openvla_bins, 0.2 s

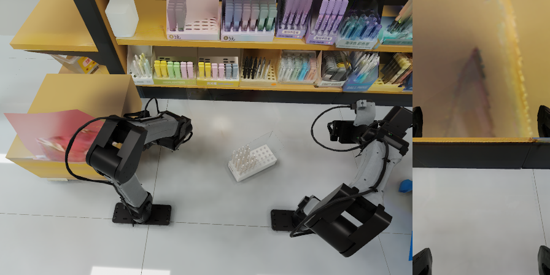R 457 -39 780, 0 -32 95, 100 0 0, 84. L -268 -39 826, -90 -29 33, 0 75 66, 90. Camera 857, 0 -50 -87

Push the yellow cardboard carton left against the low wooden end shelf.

128 128 128 128 128 128 218 123 128 128 127 125 125 234
